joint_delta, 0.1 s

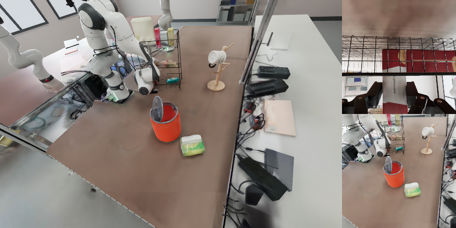R joints -2 16 4 -156 69 108 8, 221 247 91, -35 88 -32, -93 -36 0, 40. Camera 851 -610 748, -33 56 -76, 91 39 -11

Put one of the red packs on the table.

R521271501418436569654461
